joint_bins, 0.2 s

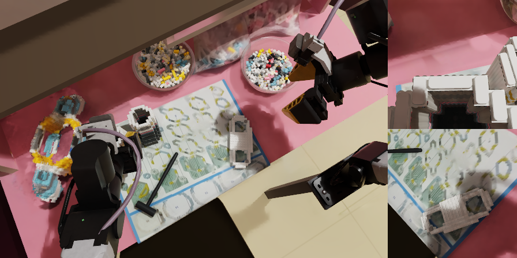R joints 3 61 60 -64 -36 -22, 223 -199 214, 30 61 -73, 61 -71 -34, 93. L joints -25 77 40 -3 -3 -5, 347 165 119, 72 -26 -64, -32 -95 2, 63. Camera 123 84 728, 25 -14 -96, -50 -87 0

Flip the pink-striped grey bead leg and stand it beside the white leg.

123 130 129 124 124 118 255 128 132 126 134 128 128 122
